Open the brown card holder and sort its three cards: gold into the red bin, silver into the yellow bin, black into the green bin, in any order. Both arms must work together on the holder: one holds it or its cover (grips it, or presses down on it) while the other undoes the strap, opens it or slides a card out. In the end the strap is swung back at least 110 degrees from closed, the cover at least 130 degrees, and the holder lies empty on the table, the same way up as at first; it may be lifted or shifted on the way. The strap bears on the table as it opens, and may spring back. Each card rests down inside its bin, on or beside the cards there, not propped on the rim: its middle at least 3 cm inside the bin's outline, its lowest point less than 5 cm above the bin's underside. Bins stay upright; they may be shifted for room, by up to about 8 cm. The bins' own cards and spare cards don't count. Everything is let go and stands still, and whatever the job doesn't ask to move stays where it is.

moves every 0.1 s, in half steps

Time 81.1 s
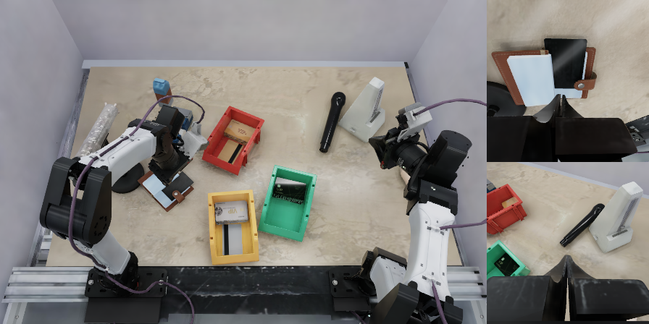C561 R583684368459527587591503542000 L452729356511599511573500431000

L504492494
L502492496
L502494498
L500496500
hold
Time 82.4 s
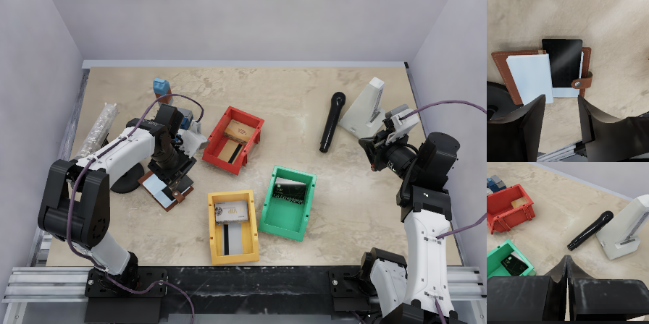C561 R574682365453525585587496549000 L453727357513598512573498432047

R398520463503484486500 L538506540504502496522
R376530455501482482500 L542510542504502494512
R356530450501478480500 L548512543504502494500
R358528455503482476500 L548510545506502494500
R368526461505490476500 L544510540506502494500
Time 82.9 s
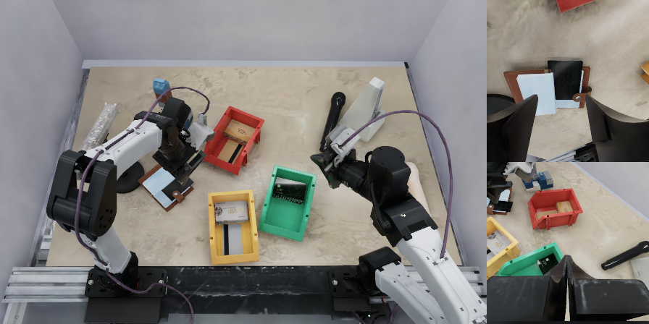C561 R542683352433527569567483572000 L458727363515598514573498432063

R373526471509494474500 L538510536504502494500
R371514479513496477500 L529510526
R367496485519496479500 L523510519
R357472487525492485500 L519510513
R347454486529488489500 L517510511
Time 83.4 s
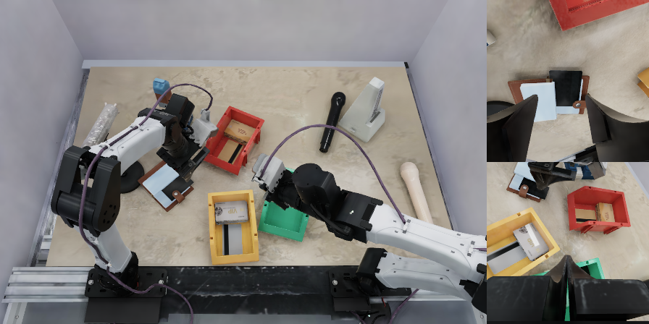C561 R512694341429543556547470583000 L460727365517597515573498432063

R345454482528484491500 L517510511
R341456478526482493500 L517510511
R353488478518488493500 L515508511
R367520479508494492500 L510506509
R391564486494508492500 L504502504
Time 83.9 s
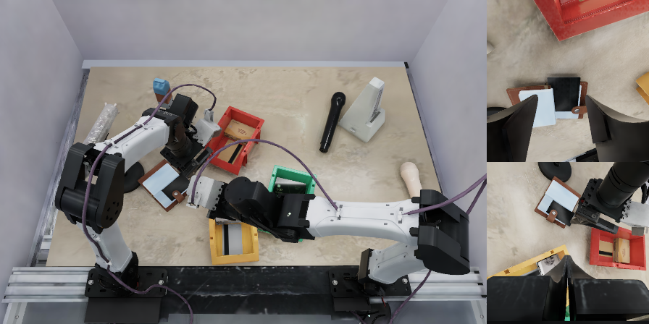C561 R485696335426546549532460586000 L462728367517597515572497431063

R406594491484518491500
R413598508484526495500
R415590520486530499500
R411556551500532508500
R408524577511534513500
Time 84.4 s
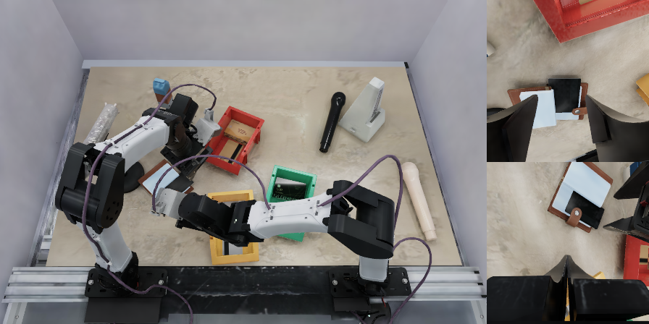C561 R468722336438560551535463586000 L462728367518597515573498431063

R404510577515524513500
R404510565516516509500
R408520543512502505500
R409534521508490498500
R437522511506490496500
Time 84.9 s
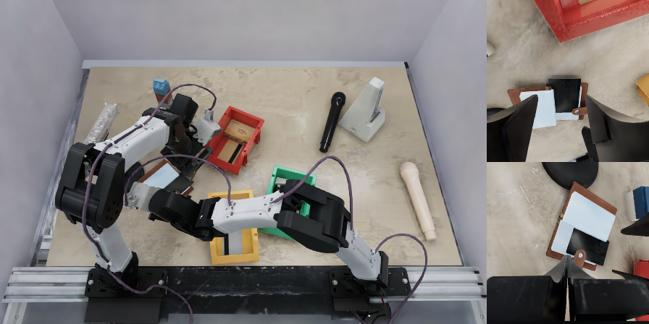C561 R451729344439557555538460583000 L462728367518597515573498431063

R462506506506492498500
R486492503
R490484505
R490484505
R492484506
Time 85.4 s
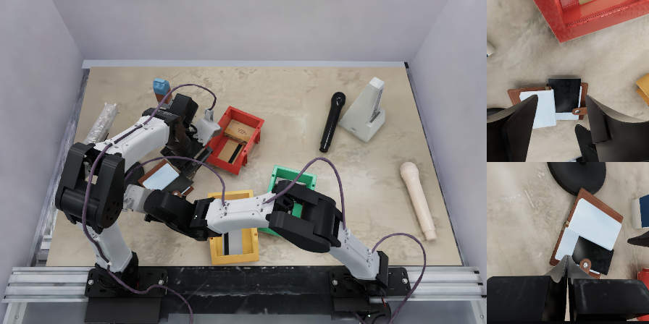C561 R448730344439557554536458584000 L462728367518597515573498431063

R492486504
R496494504
hold
hold
hold
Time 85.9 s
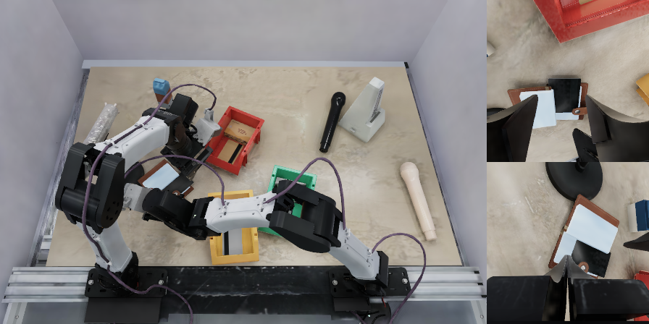C561 R447729344438556555535458584000 L462728367518597515573498431063

hold
R502520502 L502520498
R502538504 L506538498
R502548504 L506550498
R502550504 L506554502
R504544502 L504552506
R504538502 L504546508
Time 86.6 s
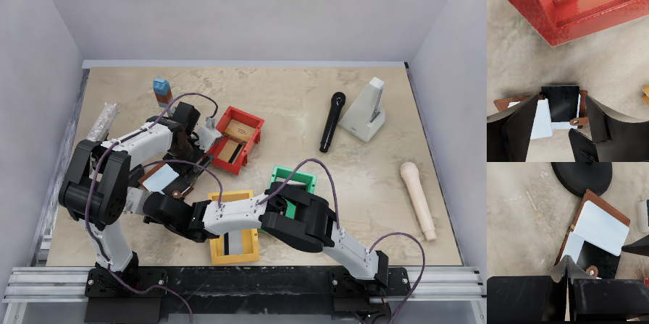C561 R446735345438556555535458584000 L463735365517597514572497431063

R506530500 L503532510
R510526499 L502522508
R512528499 L502522506
R514526499 L498518500
R514526499 L498514500
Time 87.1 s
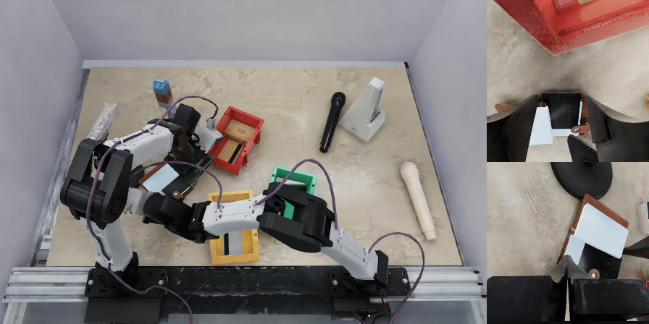C561 R445735345437555555536458583000 L463737366518597516572498431063

R514524497 L498514500
R512522497 L498512500
R514522497 L498508500
R514522497496500494500 L498504498
R514522497496500492500 L498504498
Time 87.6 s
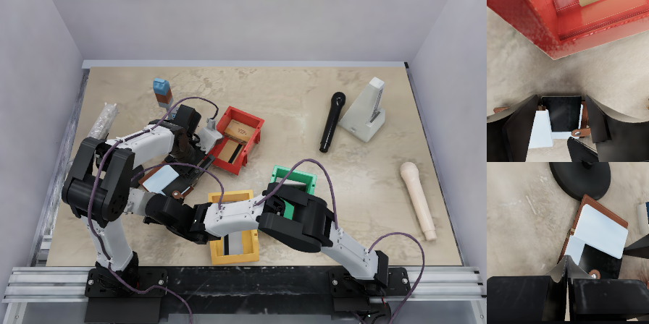C561 R445736345436553556537458583000 L463738367518597516572498431063

R514520495496500492500 L498504498
R514520495496500492500 L498504498
R512520495496500492500 L498504498
R512520495496500492500 L498504498
R512520495496500492500 L498504498
R512520495496500492500 L498504498
R512520495496500492500 L498504498
R512520495496500492500 L498504498
R512518495496500492500 L498504498
R512518497496500492500 L498504498
R510516497496500494500 L498504498
R510516497496500494500 L498502498
R510516497496500494500 L498504498
R510516497496500494500 L498504498
R510516497496500494500 L498504498
R510516497496500494500 L498504498
R510516497496500494500 L498502498
R510516497496500494500 L498502498
R510516497496500494500 L498502498
R510516497496500494500 L498502498
R510516497498500494504 L498504498500500502494
R510516497498500494500 L498502498500502502494
R510516497496500494500 L498502498500502502488
R510516497496500494500 L498502496498502500488
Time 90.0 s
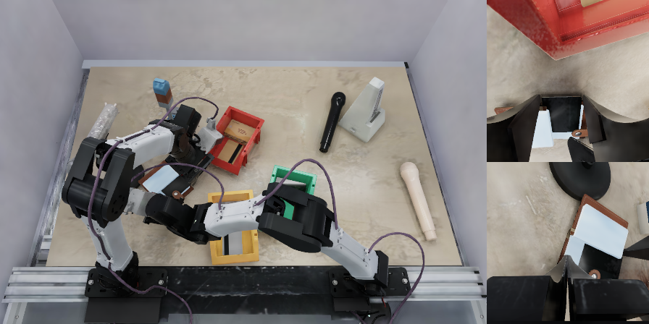C561 R445736345436553556537458583000 L463738367518597516573498431055

R510516497496500494500 L498502496498502500488
R510516497496500494500 L498502496498502500488
R510516497496500494500 L498502496498502500494
R510516497498500494500 L498502496498502500494
R510516497498500494500 L504502502498502500494
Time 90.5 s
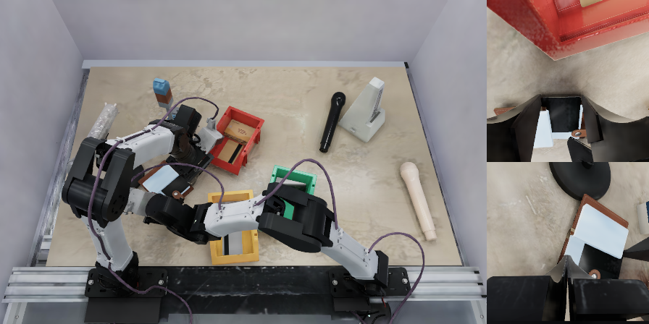C561 R445736345436553556537458583000 L463738367518597516572498431053

R510516497496500494500 L510502509498500500504
R510516497496500494500 L519500517
R510516497496500494500 L527498525
R510516497498500494500 L534498536
R510516497498500494500 L544496544504502496500
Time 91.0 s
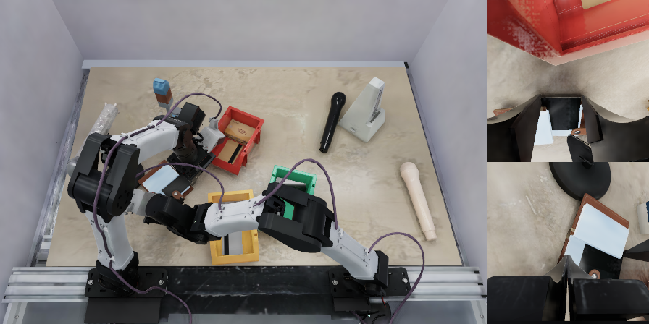C561 R445736345436553556537458583000 L464739367513598511573498432053

R510516497496500494500 L550494549508502492500
R510516497496500494500 L551492551513504491500
R510516495496500494500 L544476538511502489500
R510516497496500494500 L540460530511500491500
R510498497496500494500 L537438524511500491500
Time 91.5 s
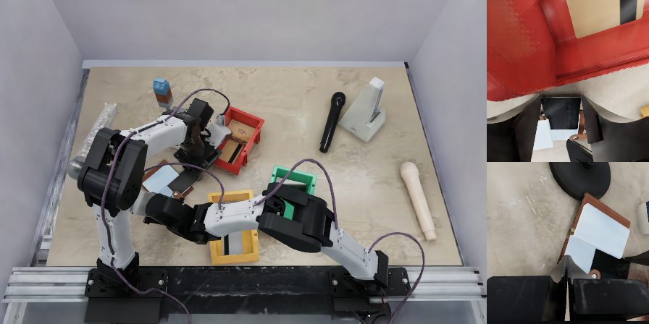C561 R445736345436553556537458583000 L468739370513598511572498431053

R510480497496500494500 L533414518509500490500
R510460497498500494500 L523420515509500490500
R508444496498500494500 L515432513508498492500
R530424502500508502500 L512446509508498492500
R550404507503516512500 L513448511510498493500
